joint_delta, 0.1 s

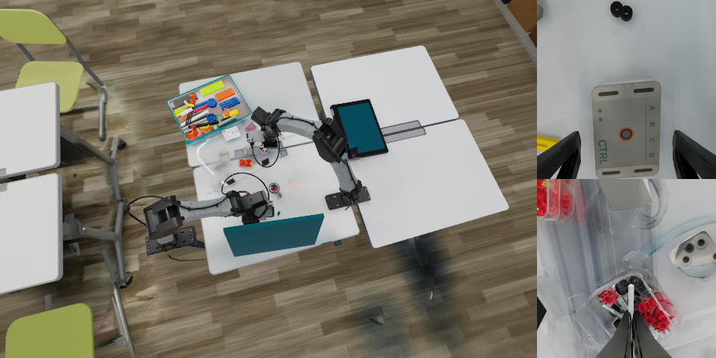R joints 40 126 96 -53 -8 -43, 330 -96 33, 0 18 -98, 99 -11 -2, 3. L joints -84 105 65 -34 5 18, 26 19 41, -5 -28 -96, -98 21 -1, 70. Camera -166 31 1160, 28 -9 -96, -23 -97 2

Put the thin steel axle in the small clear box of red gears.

R500484458534501488497 L496518472536496491501
